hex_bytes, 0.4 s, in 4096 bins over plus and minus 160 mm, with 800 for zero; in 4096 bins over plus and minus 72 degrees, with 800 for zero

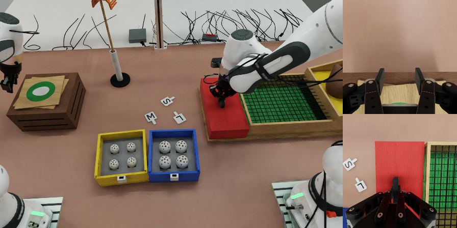R 226 763 658, 0 100 8, 100 0 5, 17. L -700 693 673, -45 89 -3, -5 1 100, 50. Camera 869, 0 80 60, 100 0 0

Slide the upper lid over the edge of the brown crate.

8037F67FB8057FD8007C18008008008008008006E6
